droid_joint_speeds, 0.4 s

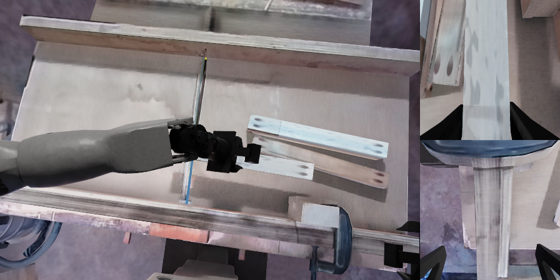R joints 51 -44 -37 131 26 -8 90, 224 -441 194, 0 18 -98, 100 -2 -1, 89. L joints 55 41 -90 -109 33 41 28, 403 -63 124, -5 -55 -84, -100 7 1, 43. Camera 294 -47 925, 19 8 -98, 11 -99 -6

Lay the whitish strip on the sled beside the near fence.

[0.00, 0.00, 0.00, 0.00, 0.00, 0.00, 0.00, 0.01, -0.07, 0.34, -0.01, -0.23, 0.00, -0.05, -0.06, 0.70]
